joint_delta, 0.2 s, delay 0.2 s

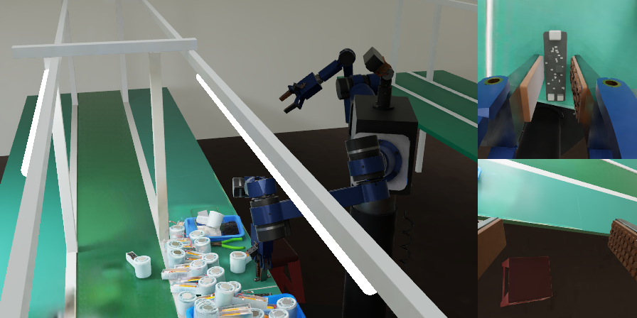R joints 86 -86 -153 76 120 -33, 324 -502 408, 77 2 -63, 31 -88 35, 75. L joints 15 60 -92 99 -66 67, 326 184 15, 0 0 -100, 59 -80 0, 22. Torso joints 81. Base. Camera 140 1874 1104, 14 -92 -37, -99 -15 0

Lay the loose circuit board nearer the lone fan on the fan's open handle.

L500500500500501500493 B500500502
